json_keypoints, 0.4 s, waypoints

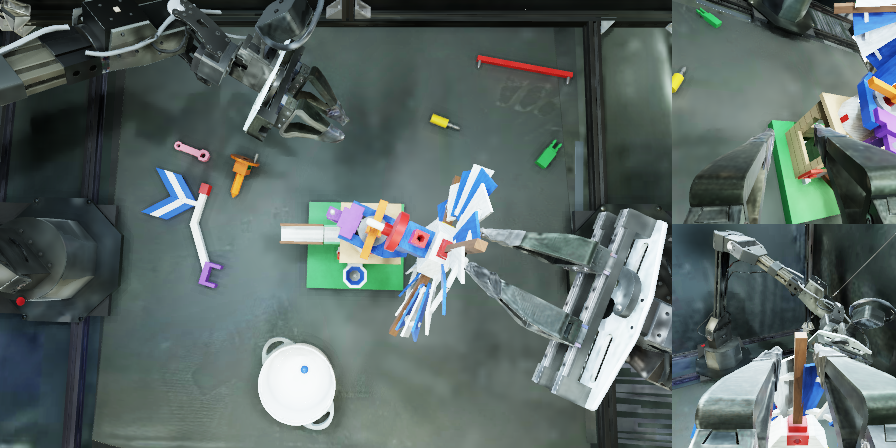R 10 -115 369, 39 91 8, 92 -40 -1, 21. L 178 6 172, -38 -85 -36, -85 18 49, 28. Camera 2 -4 694, 9 2 -100, 1 -100 -2
{"right": {"points": [-37.3, -225.0, 359.3, -8.7, -107.1, 369.7, 28.9, -123.3, 369.3]}, "left": {"points": [224.2, 107.5, 215.8, 157.8, 9.8, 184.0, 198.4, 1.4, 160.6]}}

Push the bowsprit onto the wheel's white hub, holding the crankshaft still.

{"right": {"points": [-42.4, -239.3, 360.7, -14.9, -121.2, 371.7, 23.5, -137.4, 371.3]}, "left": {"points": [223.4, 107.3, 215.6, 157.0, 9.5, 183.8, 198.1, 1.2, 160.0]}}
